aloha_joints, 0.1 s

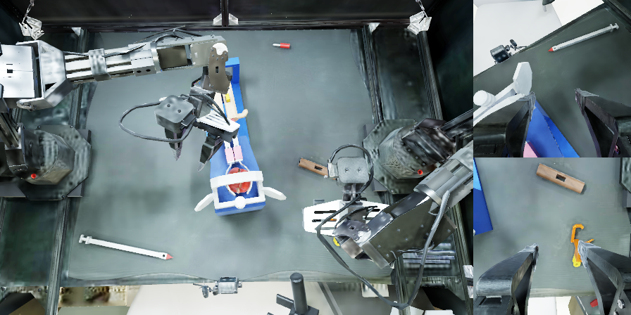R joints 39 -3 17 -15 91 132, -140 -222 172, 37 -5 -93, 0 -100 6, 42. L joints 12 25 -19 -44 113 125, -52 70 228, -72 31 -62, 47 88 -10, 44. Camera -198 -18 812, 25 -1 -97, -2 -100 1
[0.218, 0.436, -0.339, -0.769, 1.967, 2.175, 0.73, 0.686, -0.046, 0.299, -0.258, 1.590, 2.296, 0.70]

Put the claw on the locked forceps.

[0.028, 0.326, -0.172, -0.637, 1.888, 2.299, 0.74, 0.876, -0.007, 0.415, -0.238, 1.519, 2.524, 0.73]
